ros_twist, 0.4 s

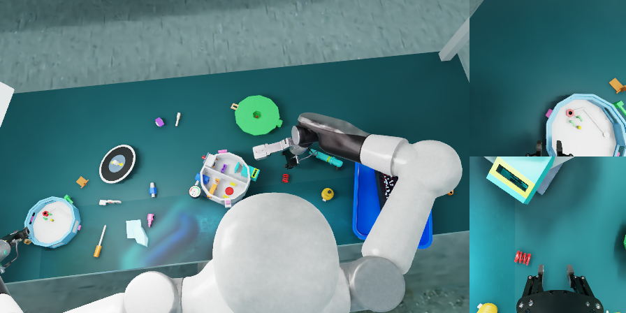R 443 -158 57, 7 14 -99, 99 10 9, 39. L 257 754 88, 50 12 -86, 26 -97 1, 24. Camera 8 51 1260, 36 -2 -93, -9 -100 -1

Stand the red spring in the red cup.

right_twist: {linear: {x: -0.042, y: 0.005, z: 0.017}, angular: {x: -0.20, y: -0.13, z: 0.65}}
right_gripper: {position: 0.040}
left_twist: {linear: {x: 0.000, y: 0.000, z: 0.000}, angular: {x: 0.00, y: 0.00, z: 0.00}}
left_gripper: {position: 0.025}
